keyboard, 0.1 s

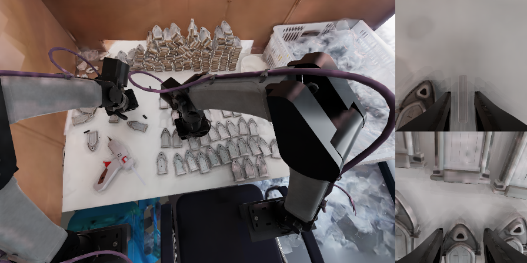R 13 534 224, 3 100 -2, 96 -2 29, 35. L -247 528 341, -20 88 44, 91 1 40, 21. Camera 548, 6 91 41, 100 -6 0

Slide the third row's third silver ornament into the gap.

R> d1 r8 s1 x1 L> d1 r7 s5
